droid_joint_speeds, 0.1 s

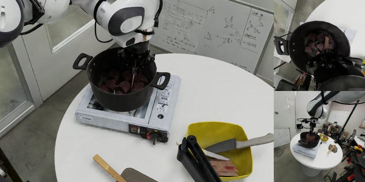R joints 37 59 -40 -80 44 121 134, 706 120 172, -3 7 -100, 53 -85 -8, 2. Camera 87 -369 941, 53 41 -74, 61 -79 0

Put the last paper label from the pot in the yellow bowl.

[0.09, -0.29, -0.24, 0.07, -0.15, -0.39, 0.07, 1.00]
